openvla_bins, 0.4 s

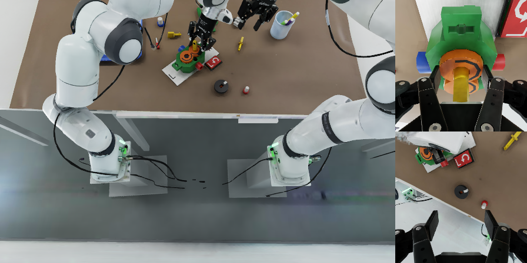R 185 -384 903, -34 52 78, 88 -10 46, 71. L -11 -371 1096, -38 58 72, 67 71 -23, 58. Camera 1001, 1 -31 -95

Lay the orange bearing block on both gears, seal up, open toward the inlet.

128 128 128 128 128 128 206 128 128 128 128 128 128 50
